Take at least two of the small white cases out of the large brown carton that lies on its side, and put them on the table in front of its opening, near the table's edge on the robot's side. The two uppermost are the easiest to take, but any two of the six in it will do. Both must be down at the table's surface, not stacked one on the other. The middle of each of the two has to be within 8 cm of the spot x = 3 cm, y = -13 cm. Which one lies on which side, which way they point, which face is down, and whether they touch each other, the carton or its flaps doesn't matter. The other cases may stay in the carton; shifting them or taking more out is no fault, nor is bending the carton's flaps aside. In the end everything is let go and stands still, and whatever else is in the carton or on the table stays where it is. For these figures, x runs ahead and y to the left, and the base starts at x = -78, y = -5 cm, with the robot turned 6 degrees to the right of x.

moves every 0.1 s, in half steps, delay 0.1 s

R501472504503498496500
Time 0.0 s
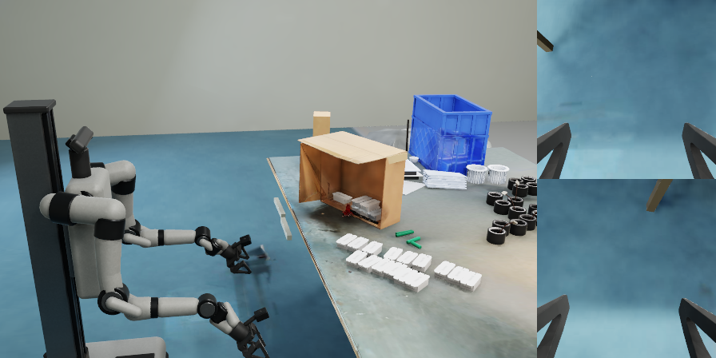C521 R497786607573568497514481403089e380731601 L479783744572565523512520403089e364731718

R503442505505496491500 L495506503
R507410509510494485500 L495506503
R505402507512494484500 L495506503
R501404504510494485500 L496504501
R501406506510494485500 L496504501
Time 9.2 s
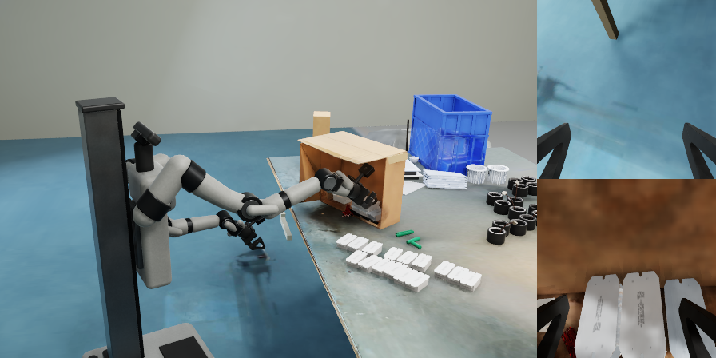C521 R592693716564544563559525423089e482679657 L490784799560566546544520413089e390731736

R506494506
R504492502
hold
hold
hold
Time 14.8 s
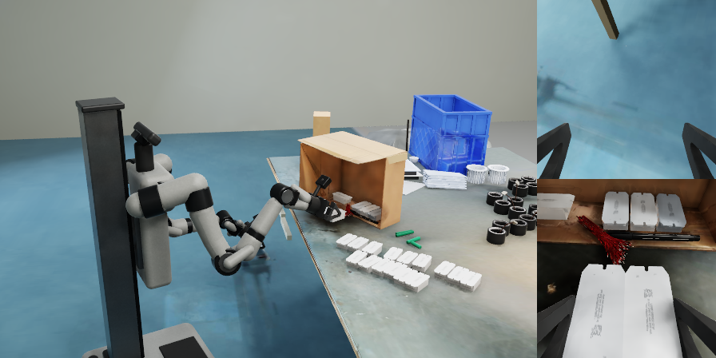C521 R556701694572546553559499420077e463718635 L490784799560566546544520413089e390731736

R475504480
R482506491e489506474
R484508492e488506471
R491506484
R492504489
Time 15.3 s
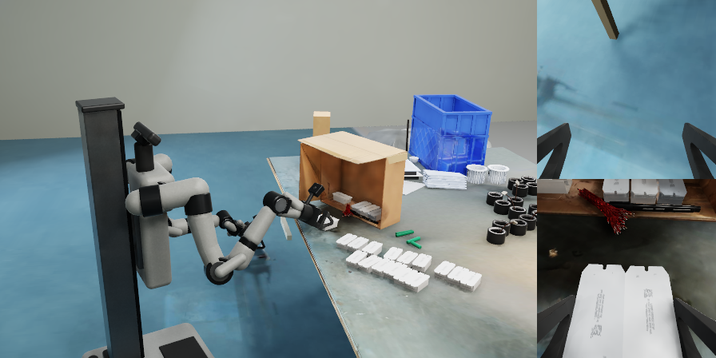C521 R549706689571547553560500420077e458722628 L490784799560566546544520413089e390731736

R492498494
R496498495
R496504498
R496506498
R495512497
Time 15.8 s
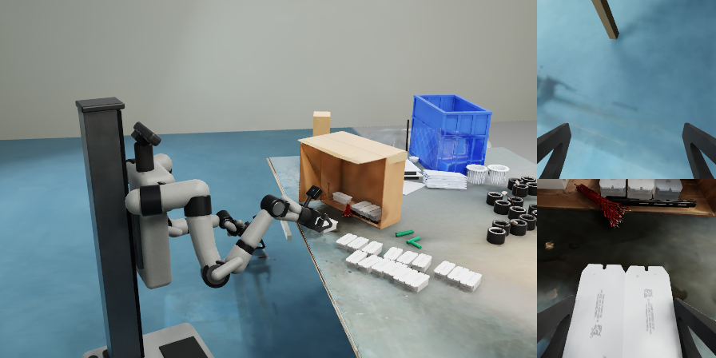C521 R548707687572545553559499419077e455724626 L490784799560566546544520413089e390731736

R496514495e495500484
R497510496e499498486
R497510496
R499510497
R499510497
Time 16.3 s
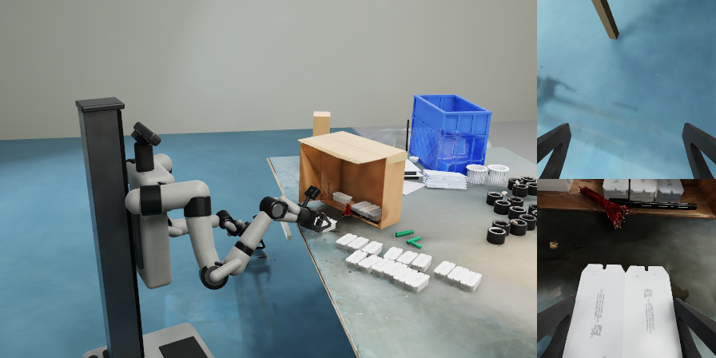C521 R547707687572544554560499420077e455724624 L490784799560566546544520413089e390731736

R499510497
R499510497
R499510497
R499508497
R499508497
R499508497
R499508497
R499508497
R499508497
R499508497499500502514
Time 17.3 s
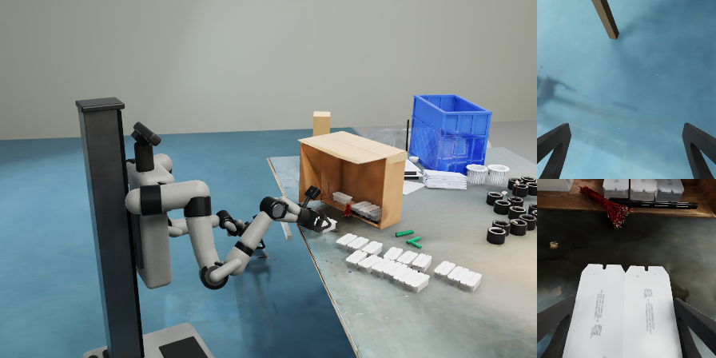C521 R547707687572544554560500420077e454724624 L490784799560566546544520413089e390731736

R499508497499500502514
R499506497499500502512
R503480506
R503480506
R502484505
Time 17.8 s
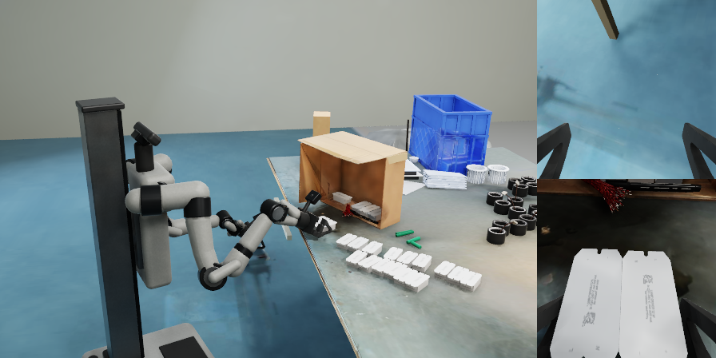C521 R547711686571547553560500420089e454724624 L490784799560566546544520413089e390731736

R501488503
R501474503
R502458501
R496438498
R488434493
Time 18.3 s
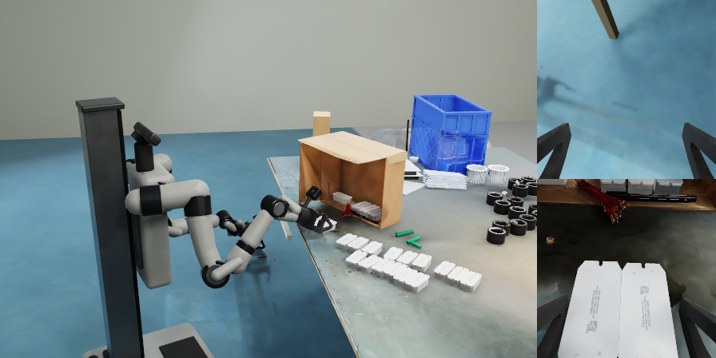C521 R547704686571547553560500420089e456722625 L490784799560566546544520413089e390731736

R491458495
R498484499
hold
hold
hold
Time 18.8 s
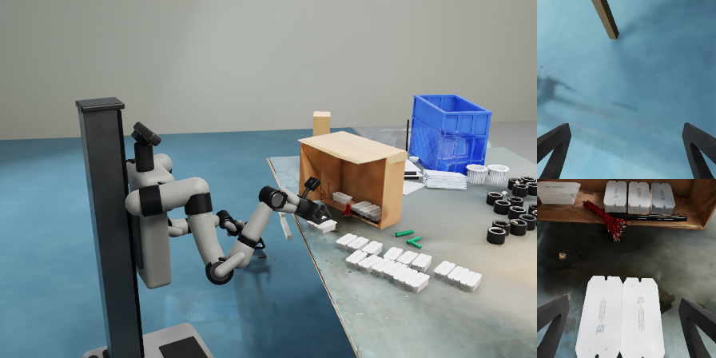C521 R546698685571546553560500420089e459721627 L490784799560566546544520413089e390731736

hold
hold
hold
hold
hold
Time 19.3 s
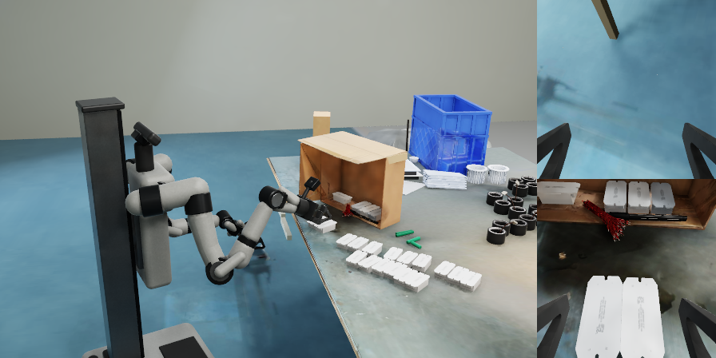C521 R546698685571546553560500420089e459721627 L490784799560566546544520413089e390731736

hold
hold
hold
hold
hold
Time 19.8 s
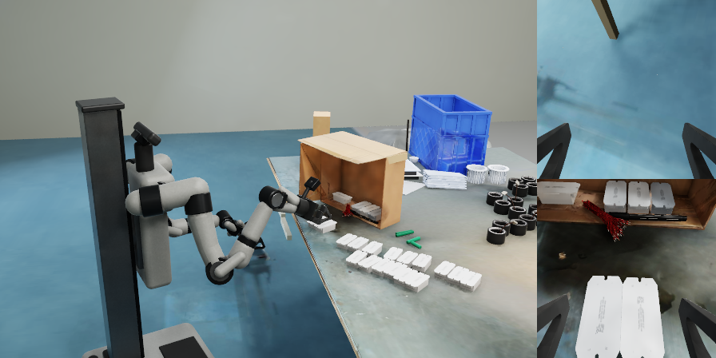C521 R546698685571546553560500420089e459721627 L490784799560566546544520413089e390731736

done
